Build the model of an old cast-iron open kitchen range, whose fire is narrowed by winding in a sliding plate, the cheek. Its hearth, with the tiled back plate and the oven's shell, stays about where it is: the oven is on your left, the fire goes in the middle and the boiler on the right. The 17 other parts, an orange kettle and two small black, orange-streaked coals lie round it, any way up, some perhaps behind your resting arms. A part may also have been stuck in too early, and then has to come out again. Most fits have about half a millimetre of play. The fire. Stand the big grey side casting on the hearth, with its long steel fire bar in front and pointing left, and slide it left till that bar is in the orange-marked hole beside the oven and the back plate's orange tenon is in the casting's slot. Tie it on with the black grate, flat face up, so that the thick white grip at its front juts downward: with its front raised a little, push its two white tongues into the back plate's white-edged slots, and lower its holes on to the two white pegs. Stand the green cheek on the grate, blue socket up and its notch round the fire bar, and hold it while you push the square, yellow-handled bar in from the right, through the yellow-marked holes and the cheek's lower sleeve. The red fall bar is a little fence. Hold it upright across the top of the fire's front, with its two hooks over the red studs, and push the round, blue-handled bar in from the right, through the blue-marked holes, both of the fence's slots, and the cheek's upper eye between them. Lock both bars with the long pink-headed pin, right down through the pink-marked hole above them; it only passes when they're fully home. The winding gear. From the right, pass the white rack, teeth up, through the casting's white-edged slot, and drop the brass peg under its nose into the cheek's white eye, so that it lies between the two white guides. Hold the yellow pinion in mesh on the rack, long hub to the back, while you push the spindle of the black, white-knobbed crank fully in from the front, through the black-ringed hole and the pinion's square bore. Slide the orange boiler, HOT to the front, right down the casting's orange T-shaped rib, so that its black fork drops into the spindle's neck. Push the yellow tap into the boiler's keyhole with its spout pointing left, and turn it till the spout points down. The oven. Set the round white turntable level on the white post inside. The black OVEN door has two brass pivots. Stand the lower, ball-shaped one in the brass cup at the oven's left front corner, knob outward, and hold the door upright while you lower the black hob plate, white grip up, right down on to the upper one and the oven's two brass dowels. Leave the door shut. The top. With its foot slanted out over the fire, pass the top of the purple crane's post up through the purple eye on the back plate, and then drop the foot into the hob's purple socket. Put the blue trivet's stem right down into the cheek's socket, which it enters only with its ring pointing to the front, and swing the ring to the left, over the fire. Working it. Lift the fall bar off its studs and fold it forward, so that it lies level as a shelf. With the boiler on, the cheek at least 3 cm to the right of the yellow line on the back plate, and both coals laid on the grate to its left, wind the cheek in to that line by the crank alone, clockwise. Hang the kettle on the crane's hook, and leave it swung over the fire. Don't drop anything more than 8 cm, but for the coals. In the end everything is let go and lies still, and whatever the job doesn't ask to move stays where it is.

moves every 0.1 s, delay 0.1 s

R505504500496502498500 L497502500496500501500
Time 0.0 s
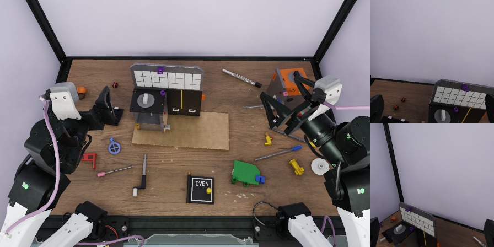C559 R553626347448492585585508553097 L443638353512504599597478489097

R510508501492504496500 L495505499491500501500
R519517502484508493500 L490511499482501504500
R527521504479511490500 L486512496477502507500
R533531506473514488500 L484518494471503507500
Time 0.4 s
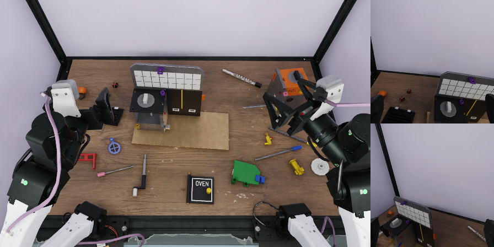C559 R557629348453501588588510546097 L440641354509515598598480494097

R537542507468516487500 L488527491467506508500
R537549505464515487500 L490534490463507508500
R537551503463515487500 L491537489461508509500
R539550501463516486500 L492532487465508508500
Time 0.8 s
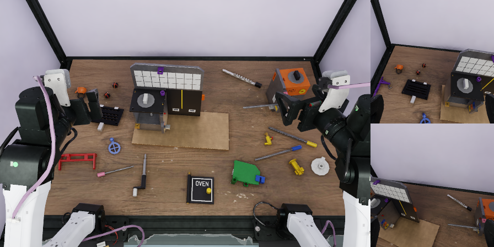C559 R568638351470531590595511528097 L432647356504546589599486502097

R540550499463516485500 L493527485469507507500
R538543496467515486500 L495520484477506505500
R535535494472514487500 L496512483483505505500
R528525492479511489500 L498505486490504503500
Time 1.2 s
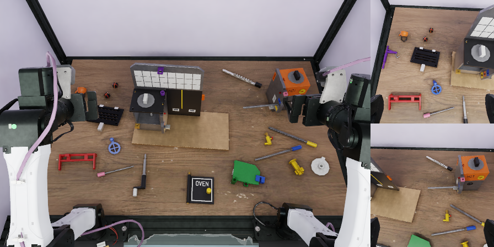C559 R578651354487564576599508511097 L429657356503572569600493502097

R523515492485509491500 L499501490494503502500
R516508494491506493500 L500498493498503501500
R512503495495504495500 L501495494
R508499496498503496500 L501492495
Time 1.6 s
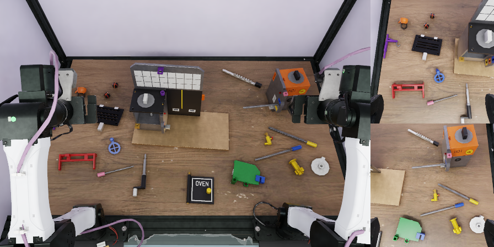C559 R583659354496577563600503502097 L428660354503579562600495501097

R506496497500502497500 L502491496503502501500
R505495498501501497500 L501491496503501501500
R504494499 L501491497503501501500
R504494499 L500491497
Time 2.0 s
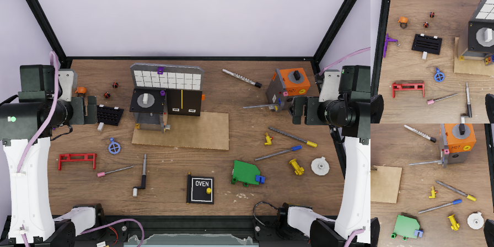C559 R584660354498578562600502501097 L428660354503579562600495501097

R504494499 L500491497
R504494499 L500491497
R504494499 L500491497
R504494499 L500491497
R503495499 L500491497
R503497499 L500491497
R502499499 L500493497
L500496497
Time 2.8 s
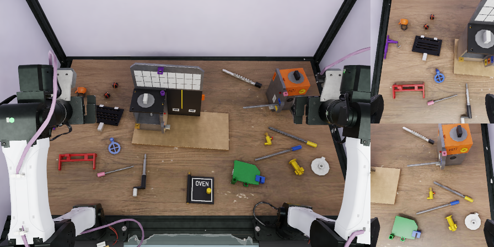C559 R584659354499578563600500501097 L428658354503578563600496501097

L500498498
L500498498
L500498498
L500498498
L500498498
L500498498
L500498498
L500498498
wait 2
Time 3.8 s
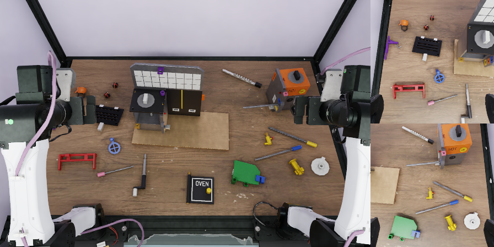C559 R585659354500578563600500501097 L428658353503577563600496500097

hold
hold
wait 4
R503509511499500501460
R507519522498499501460
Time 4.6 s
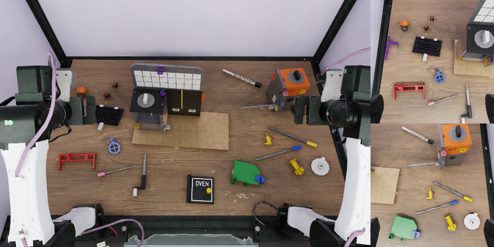C559 R585658353500578563600499501090 L428658353503577564600496500097

R508523527498498501460
R509528536498497501480
R509527542500495502486
R511528547501495502500
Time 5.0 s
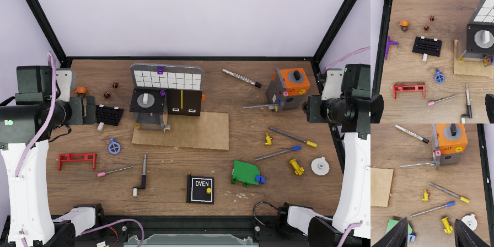C559 R589663358502579562600498499041 L428658353503577564600496500097

R507522538502495502500
R506521539503494502500
R506518538504494502500
R510523544503494503500
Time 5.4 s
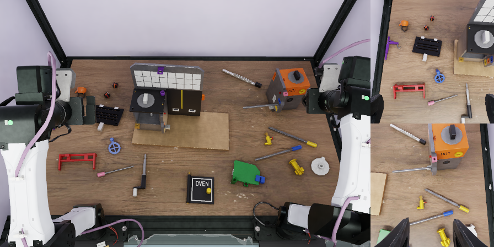C559 R593670369500579561600499501039 L428658353503577564600496500097

R507524537501495503500
R507524537502495503500
R507521538503495502500
R509522542504495502500
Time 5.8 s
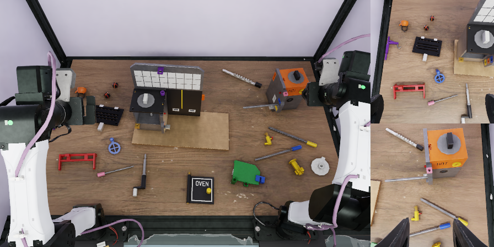C559 R597675378499579561600499503039 L428658353503577564600496500097

R511524547504494502500
R512521549505494502500
R512516550506494501500
R512514550506494501500
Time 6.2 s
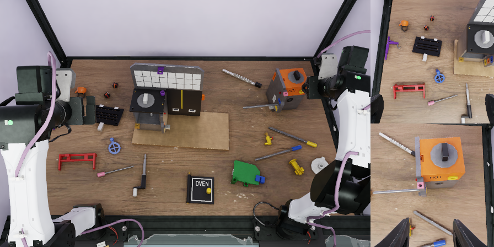C559 R602683390497579561600500505039 L428658353503577564600496500097

R511512551507494501500
R511514549507494501500
R507511537506495502500
R502512533505496502500
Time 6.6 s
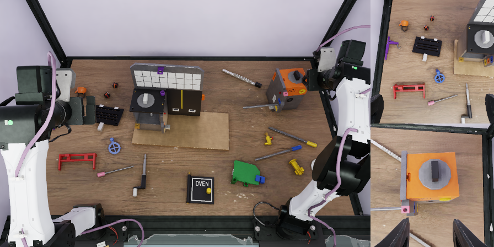C559 R606689403495578562600500508039 L428658353503577564600496500097

R497511529505497501500
R494511529505497501500
R493510523504497501500
R493512518502498502500
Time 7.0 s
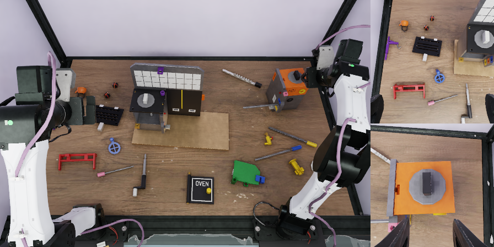C559 R609693409495577563600499508039 L428658353503577564600496500097

R491511515502498502500
R489512514501498502500
R489514513501498502500
R489516511500498502500
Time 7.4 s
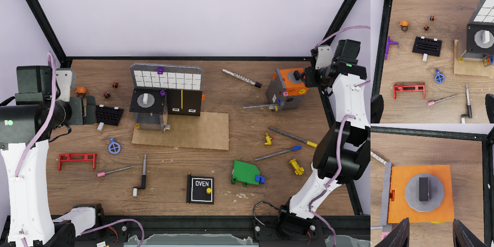C559 R609695411495577564600499509039 L428658353503577564600496500097

R490514509
R491509508
R491505508501498502500
R491504507501498502500
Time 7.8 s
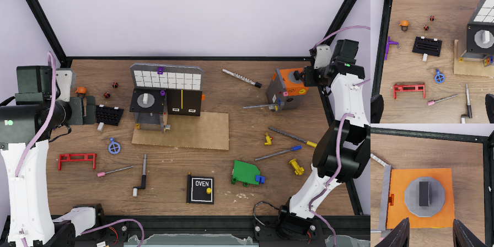C559 R609696413495576564600499509039 L428658353503577564600496500097

R491503507501498502500
R491503507501498502500
R491503507501498502500
R491503507501498502500
R491503507501498502500
R492503507501498502500
R493501505
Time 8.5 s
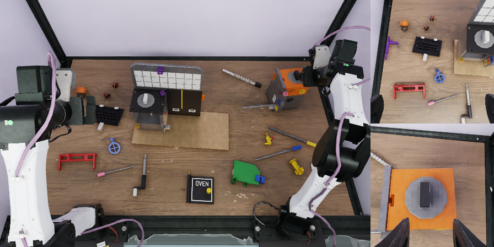C559 R608697414494577564599499510039 L428658353503577564600496500097

R496499503
R497497502
R497497502
R497497502
R497497502
R497498502
R497498501
R498498501
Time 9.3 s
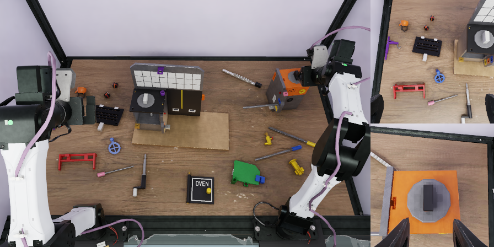C559 R607698414494576564599499511039 L428658353503577563600496500097

R498499501
R498499501
R498499501
R498499501
R498499501
R498499500
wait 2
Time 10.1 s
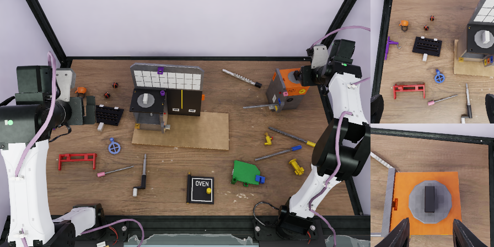C559 R607697415493576565599500511039 L428658353503577563600496500097

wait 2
R499503503
R498507506
R497512511
R497516513499499500500
R498517513
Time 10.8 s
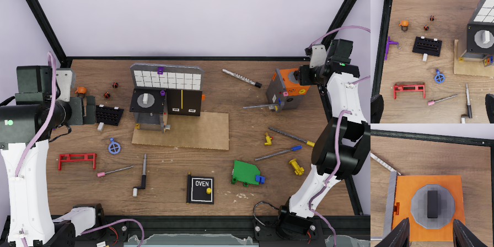C559 R606699416492576565599501512039 L428658353503577563600496500097

R500512510
R501507508
R501504508
R502505508
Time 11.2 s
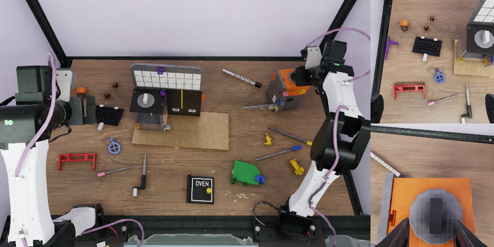C559 R605703419491576564599501513039 L428658353503577563600496500097

R502507507
R502507507
R502507507
R502504506
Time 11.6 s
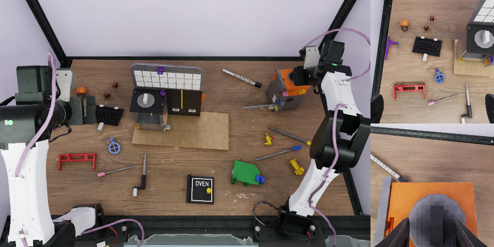C559 R604705421490576564599502513039 L428658353503577563600496500097

R503503504
R504501502
R504501501
R504501501
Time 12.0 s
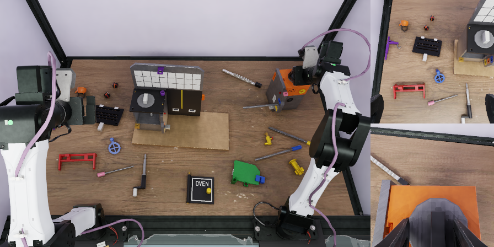C559 R604706422490576564599501513039 L428658353503577563600496500097

R504501501
R504501501
R504501500
R504501501
R504501500
R504501500
R504501500
R504501500
R504501500
R504501500
R504502500
R503502500
R502502500
R502501500
hold
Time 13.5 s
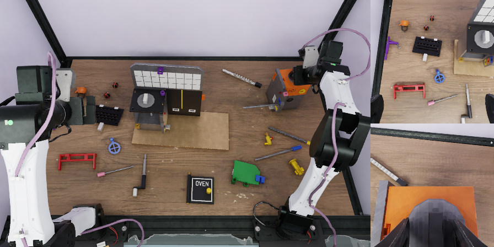C559 R605706422491576564599501513039 L428658353503577563600496500097

hold
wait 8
R501501499499500500462
R501501499499500500462
R501498499500500500479
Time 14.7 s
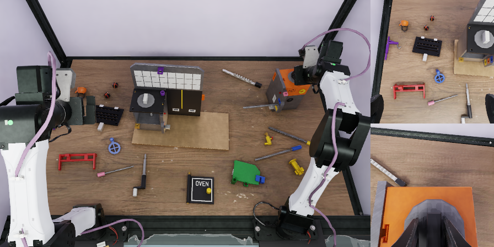C559 R605706422492576564599500512017 L428658353503577563600496500097

R499496499501499500488
R499492499501499500488
R499490499502499500488
R498487499
R498484499503498500490
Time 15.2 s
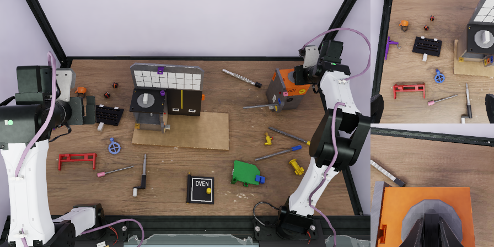C559 R605706422493576564599500512013 L428658353503577563600496500097

R498481499504498501490
R498481499504498501490
R498479500504498501490
R496476500505497501490
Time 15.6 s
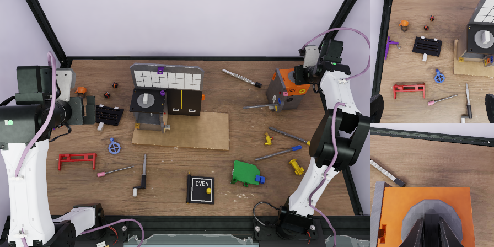C559 R605705422493576564599500512013 L428658353503577563600496500097

R496474500505497501490
R495474500506497501490
R495472501506497501490
R495471501506497501490
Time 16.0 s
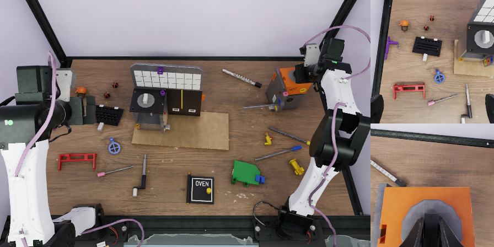C559 R605704422493576564599500512013 L428658353503577563600496500097

R495468500506497501490
R496470500505497501490
R495471500504497501490
R496474501504497501490
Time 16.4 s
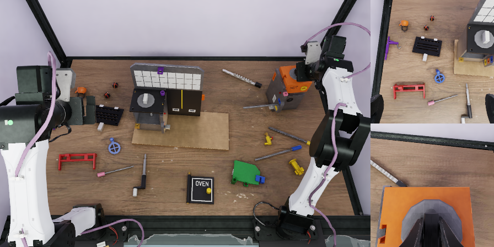C559 R605701423493576564599500512013 L428658353503577563600496500097

R496478501503497502490
R497481501503497502490
R496481501503497502490
R495483501503497502490
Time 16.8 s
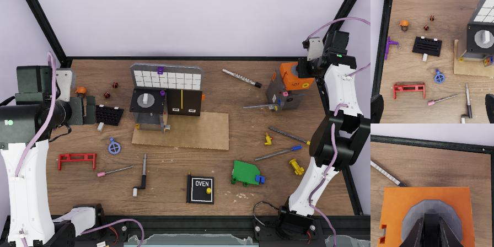C559 R605697423493576564599500512013 L428658353503577564600496500097

R495481501503497502490
R495481501503497502490
R496481501503497502490
R496481500503497502490
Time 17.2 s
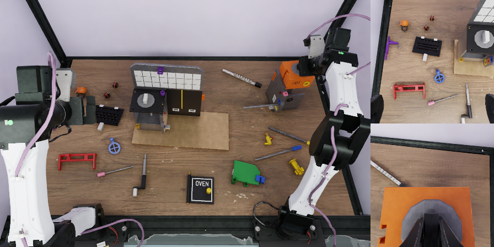C559 R605694423492576564599500512013 L428658353503577564600496500097

R496480500504497501490
R495481500504497501490
R497483500503498501490
R498483499502498501490
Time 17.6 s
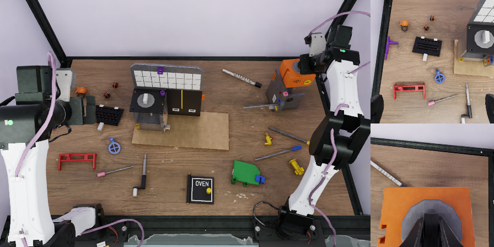C559 R605692423492576564599500512013 L428658353503577563600496500097

R499483499501499500490
R500484499
R498485498
R498485498
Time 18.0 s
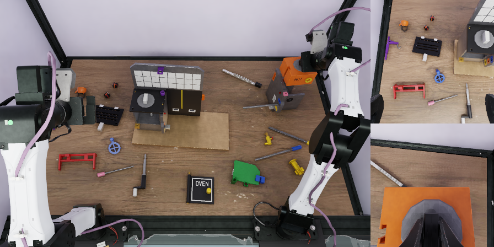C559 R605690423492577564599500512013 L428658353503577564600496500097

R496484498501499501490
R498485499
R499488500
R499491499
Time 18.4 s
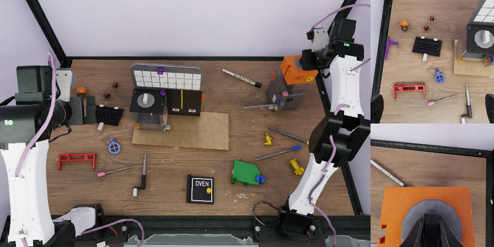C559 R605688422492577563599500512013 L428658353503577564600496500097

R499493499
R499491500
R499490501503500500490
R499490501503500500490
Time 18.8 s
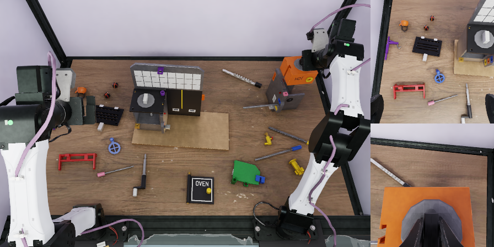C559 R605688422492578562599501512013 L428658353503577564600496500097

R499490501503500500490
R499490501503500500490
R499490501503500500490
R499490501503499500490
R499490501503499500490
R499491501503499500490
R499493500
R499493500
R499493500
R499493500
R499493500
R499493500
R499494500
R499494500
R499494500
R499494500
R498494500
R498494500
R493487501501500501490
R489479501501501501490
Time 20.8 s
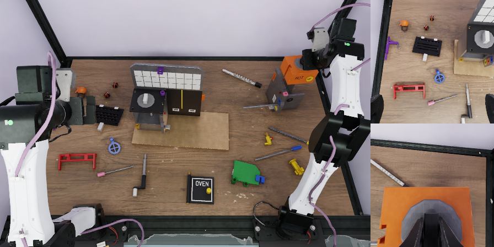C559 R605687422492578563599500512013 L428658353503577564600496500097

R476474502505501501490
R464479503507500501490
R455488501507500502490
R466487499508501501490
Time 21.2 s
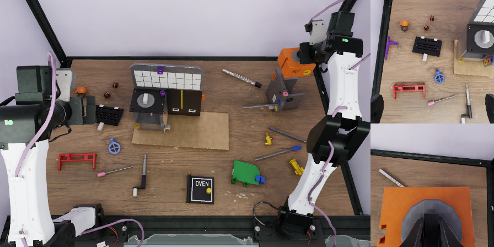C559 R599681424491574566599501513013 L428658353503577564600496500097

R468482501512502500490
R469482503516503500490
R466486504516503500490
R459488506517502501490
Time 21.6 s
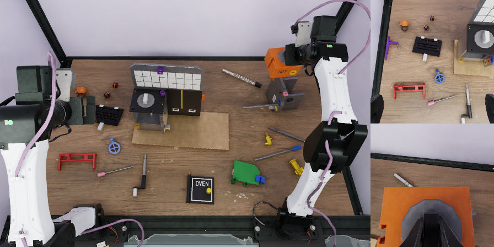C559 R587680422489570571599501514013 L428658353503577564600496500097

R457487509519502501490
R461487509519502501490
R462488508520503502490
R462488509521503502490
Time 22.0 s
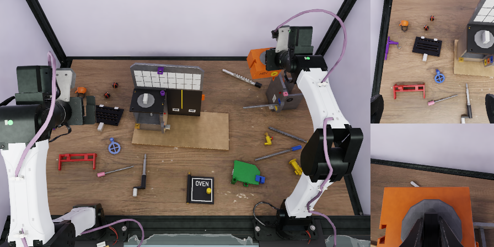C559 R571682423486562577599502517013 L428658353503577564600496500097

R466489508520504503490
R470497508519504503490
R475505508518505503490
R481509507516505502490
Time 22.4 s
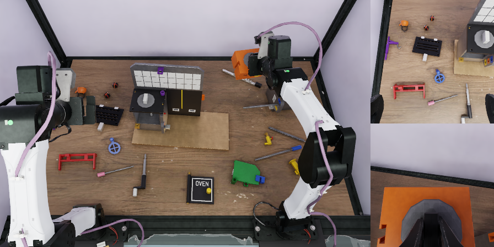C559 R559686423484553583598502518013 L428658353503577564600496500097

R488515507514505502490
R493517508513504502490
R497525508512504502490
R499523507509504501490
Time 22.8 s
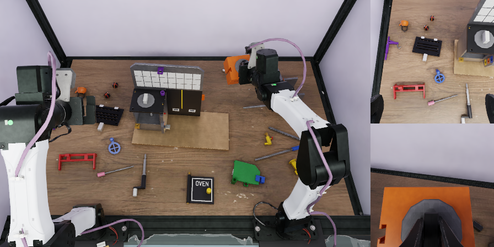C559 R554694423484547587598502518013 L428658353503577564600496500097

R499530506508504501490
R499535504506503500490
R500540502506503500490
R501536502505503500490
